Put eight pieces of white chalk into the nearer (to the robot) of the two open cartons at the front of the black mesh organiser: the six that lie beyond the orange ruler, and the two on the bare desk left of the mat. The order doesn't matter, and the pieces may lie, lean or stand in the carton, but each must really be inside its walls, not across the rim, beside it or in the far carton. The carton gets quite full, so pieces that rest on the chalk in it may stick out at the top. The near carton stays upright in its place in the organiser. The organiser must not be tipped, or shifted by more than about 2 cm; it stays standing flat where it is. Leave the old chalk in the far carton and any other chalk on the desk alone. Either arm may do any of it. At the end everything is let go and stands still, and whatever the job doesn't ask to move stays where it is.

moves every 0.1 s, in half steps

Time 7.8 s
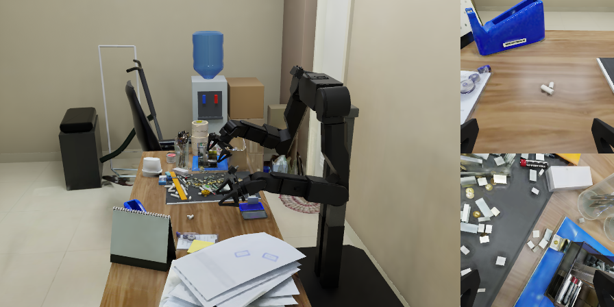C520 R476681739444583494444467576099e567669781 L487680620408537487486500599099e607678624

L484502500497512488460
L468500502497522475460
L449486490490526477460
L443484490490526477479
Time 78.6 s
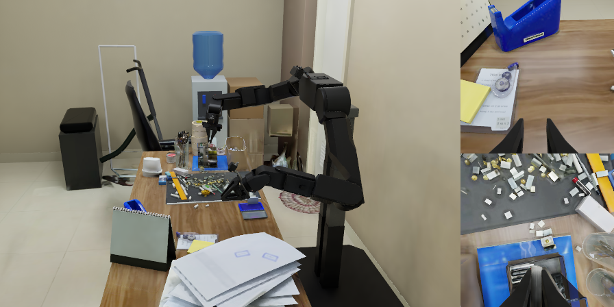C520 R473668752487589457401488506009e538611815 L492671602414550495494499600020e608659585

R524516555509486495500
R521514579511488495500e520494516
R506510569510500497500e519494514
R497514562506500499500
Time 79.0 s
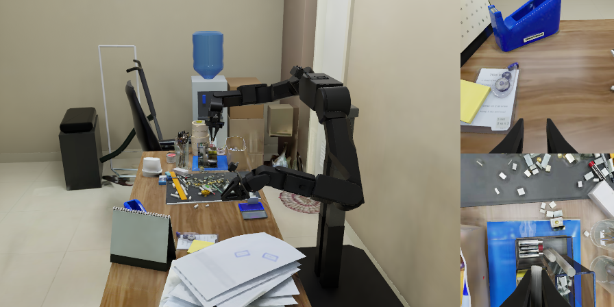C520 R476668761490591460401488497009e540609817 L492671602414550495494499600020e608659585

R509530563507490495500
R504530573507496495500
R502526551505500494500
R503536525e498496500
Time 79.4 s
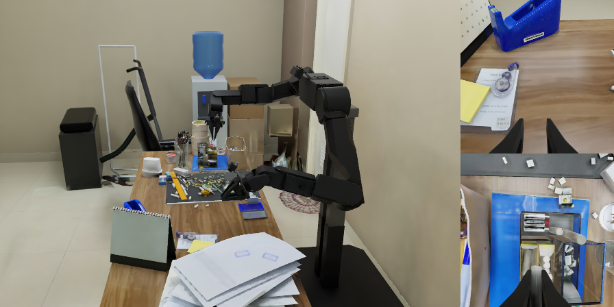C520 R476671771493592462401489490009e542610818 L492671602414550495494499600020e608659585

R505548513e492494497
R510548515507500495500
R504536519506500497500
R504534515
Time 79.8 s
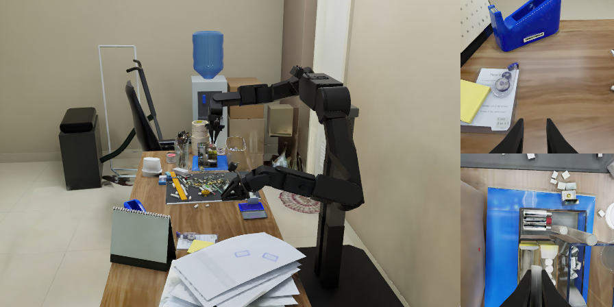C520 R476676773494593463401489489009e541610817 L492671602414550495494499600020e608659585

R505534511
R509536507e492490497
R510538503e490488497
R513534511507498495500
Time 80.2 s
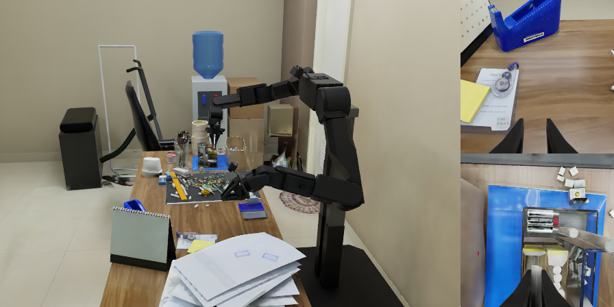C520 R477681772496592462401491489009e540609817 L492671602414550495494499600020e608659585

R502520514
R502516514
R505514513
R505514513
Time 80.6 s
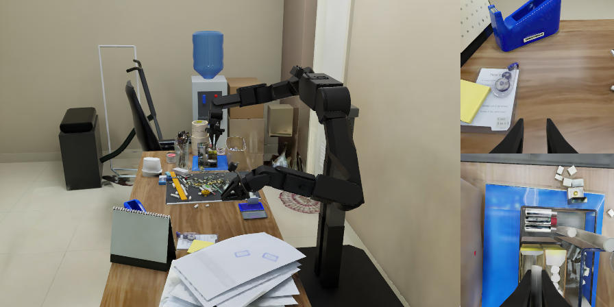C520 R476681772495592462401490489009e540609817 L492671602414550495494499600020e608659585

R505514513
R505514513
R503510508
R503508506
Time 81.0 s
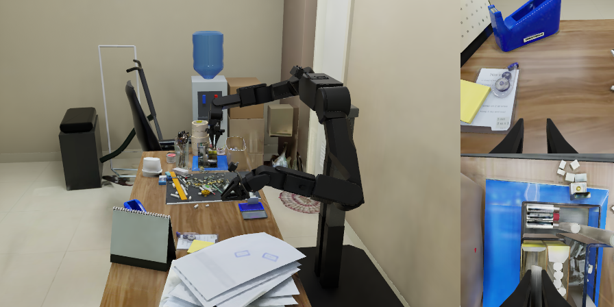C520 R477682774495593464401491489009e540609817 L492671602414550495494499600020e608659585

R502506504
hold
hold
hold
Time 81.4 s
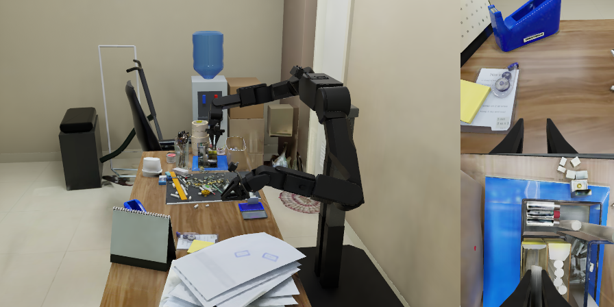C520 R477682774495593464401491489009e540609817 L492671602414550495494499600020e608659585

hold
R504500498
R506500499
R506500497
R506500499
R506500499498500498513
R506500499498500498513
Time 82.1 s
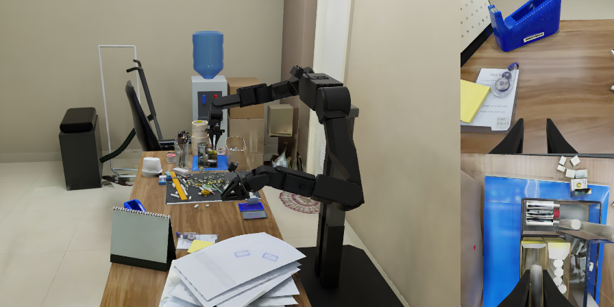C520 R477682774495593464401491489015e540609817 L492671602414550495494499600020e608659585

R506500499498500500510
R504502500
hold
R499498494
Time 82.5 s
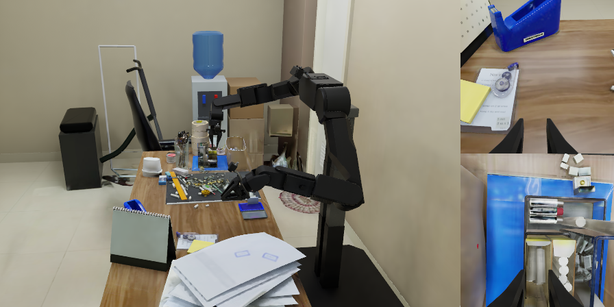C520 R478683775496593464401492490020e540609817 L492671602414550495494499600020e608659585

R493492493
R489486493
R487458491e490472501
R485430490498502502500e493456505
R484432478502514502500
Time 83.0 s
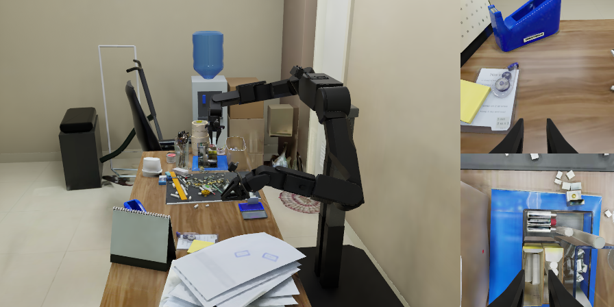C520 R477677772497593462401493490020e539605817 L492671602414550495494499600020e608659585

R490452459502524502500
R501476454504516500500
R499486439500516498500
R489490436502524500500
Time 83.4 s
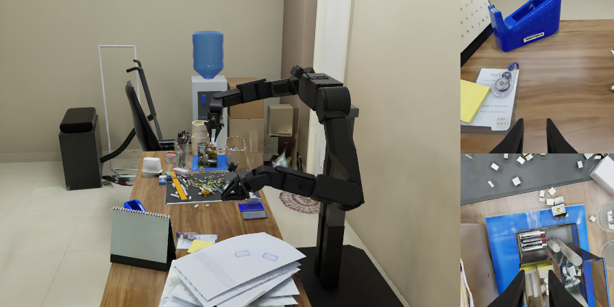C520 R475671763490593465401493512020e539603817 L492671602414550495494499600020e608659585

R492496441500516500500
R490498430498514500531
R477506419498524500531
R484506422496514500519
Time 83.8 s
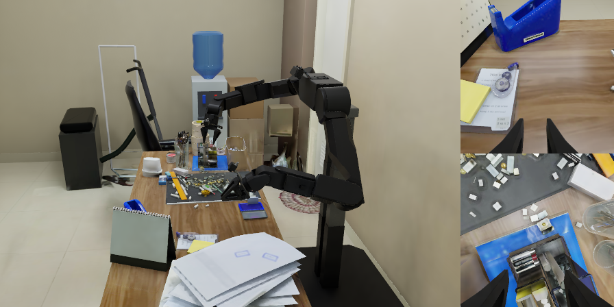C520 R471670753483593468405492530049e536605815 L492671602414550495494499600020e608659585

R484512424494512495500
R469516432498524496500
R471514436498518498500
R471516430496516498500
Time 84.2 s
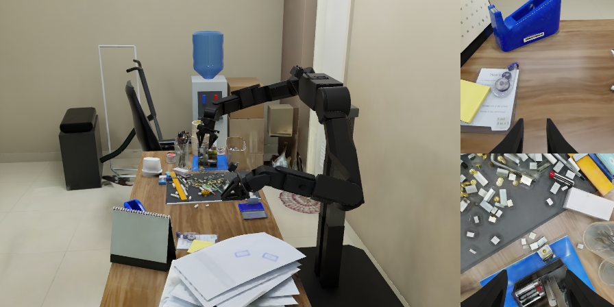C520 R465672743479593471410494543050e530610809 L492671602414550495494499600020e608659585

R460516439496526498500
R467514438496520498500e469540454
R465514438496522496500e467542448
R452514440496528498500
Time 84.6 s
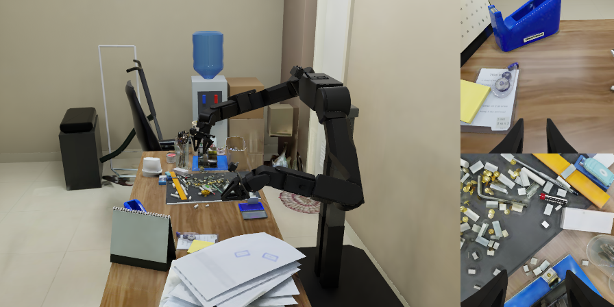C520 R459674733477594473419497559050e524616801 L492671602414550495494499600020e608659585

R456512447498522500500
R458512443500522500500
R452512444500528498500
R456508443498522500500
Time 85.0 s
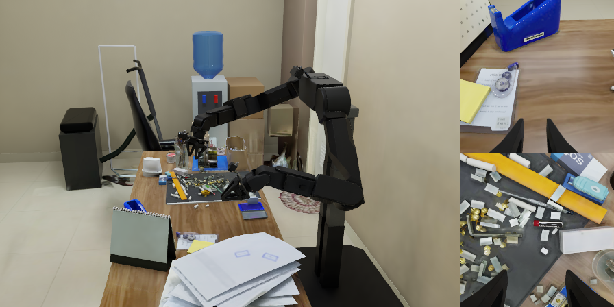C520 R452678723474594478431498572050e518620790 L492671602414550495494499600020e608659585

R454506439498522500500
R446504446500530500500
R449500448500524502500
R452496440498522502500
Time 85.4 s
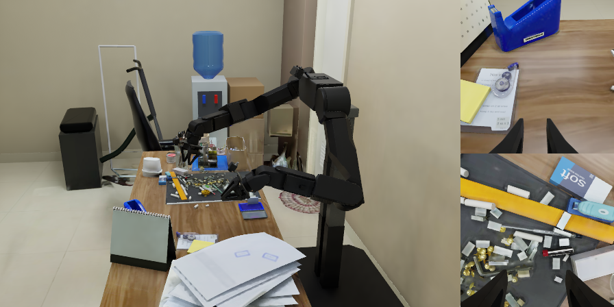C520 R446681714473594482442499581050e513624779 L492671602414550495494499600020e608659585

R444498445498530502500
R449498448498526500500
R452504442500522500500
R449510448500526502500
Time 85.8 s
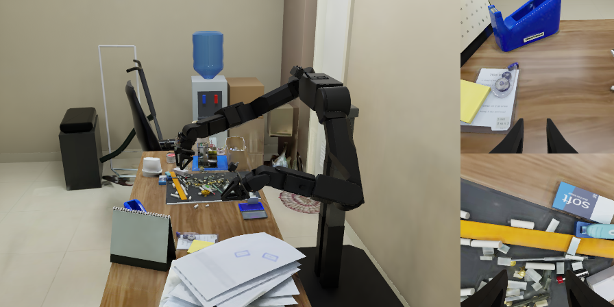C520 R438683704471595487459500591050e508625764 L492671602414550495494499600020e608659585

R451512450500526500500
R469502466500514500500
R476508483502508500500
R479516494
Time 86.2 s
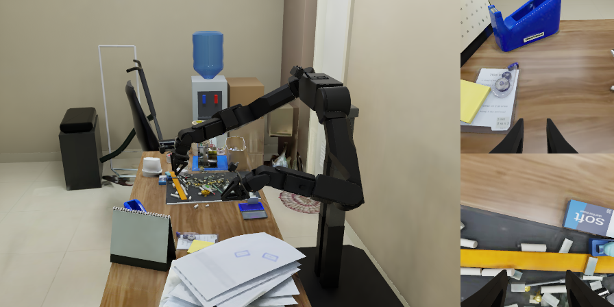C520 R433687699470595489467500594050e506625752 L492671602414550495494499600020e608659585

R481522492
R488516479
R490510479500502502500
R489508487
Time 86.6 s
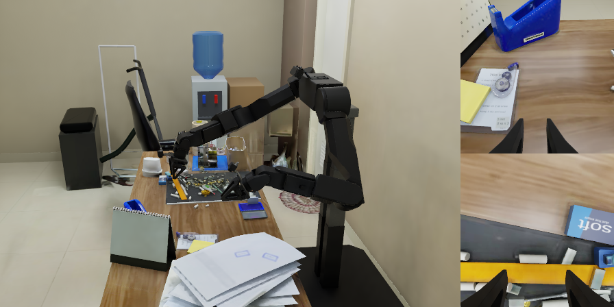C520 R432691697470595490468500595050e505625748 L492671602414550495494499600020e608659585

R491510489
R493508487
R494508483500502500500
R494506483
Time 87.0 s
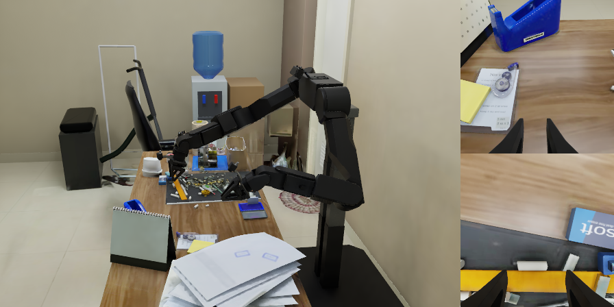C520 R431694697470595490469500595050e505625745 L492671602414550495494499600020e608659585

R496502485
R495496489
R495494489
R495492489
